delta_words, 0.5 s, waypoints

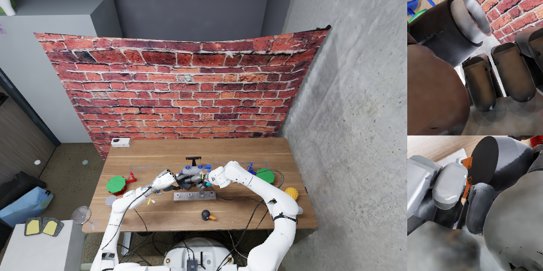R -101 1064 558, -78 51 -35, -30 -80 -51, 65, tips -75 -127 230, -71 -211 230, -30 -140 134, -6 -137 140, 10 -146 127. L -134 1069 577, 51 70 50, 48 -72 51, 71, tips -69 131 220, -71 218 219, -28 154 120, -7 157 116, 12 162 110. Camera 1339, -1 76 65, 100 1 0

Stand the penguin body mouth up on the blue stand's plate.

R right 0 tipaway 0 open 20t500501500i500500500m500500500l500500500 L right 0 tipaway 0 close 44t500500500i500500500m500500500
